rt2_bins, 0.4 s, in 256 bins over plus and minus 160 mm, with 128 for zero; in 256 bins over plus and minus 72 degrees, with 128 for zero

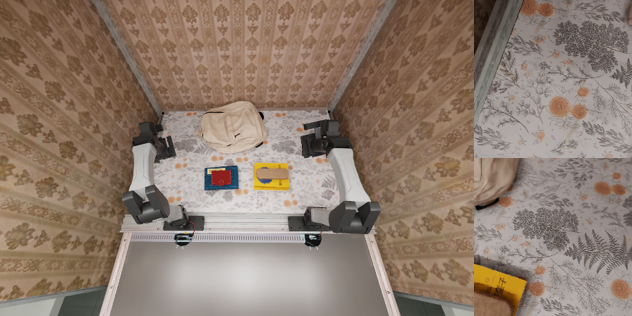R 289 -302 186, 56 14 -82, 24 -97 0, 49. L 274 390 167, 41 14 -90, 32 -95 0, 73. Camera -171 4 956, 50 4 -87, 1 -100 -4

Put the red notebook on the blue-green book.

1 128 128 128 128 128 128 89 128 128 128 128 128 128 4
